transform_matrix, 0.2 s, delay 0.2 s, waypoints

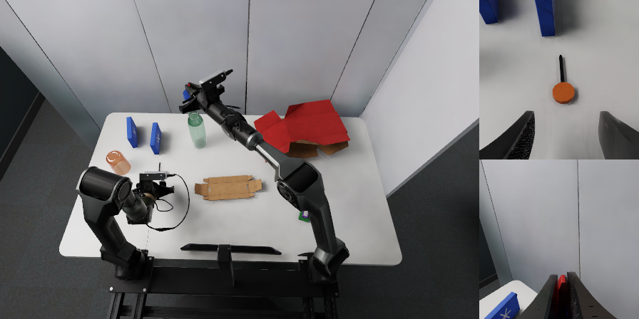R 493 132 349, 74 67 -6, 67 -74 -8, 5. L 295 291 48, 80 9 -59, 11 -99 0, 48. Camera -158 -40 978, 51 1 -86, 2 -100 0
right matrix: 0.098 0.666 0.740 0.493 -0.020 -0.742 0.671 0.132 0.995 -0.080 -0.059 0.349; gripper: 0.005
left matrix: 0.588 0.109 0.802 0.295 0.061 -0.994 0.091 0.291 0.807 -0.004 -0.591 0.048; gripper: 0.048

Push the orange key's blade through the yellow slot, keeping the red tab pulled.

right matrix: -0.022 0.682 0.731 0.505 -0.015 -0.732 0.681 0.143 1.000 0.004 0.026 0.352; gripper: 0.000
left matrix: 0.588 0.113 0.801 0.295 0.064 -0.994 0.093 0.291 0.807 -0.004 -0.591 0.048
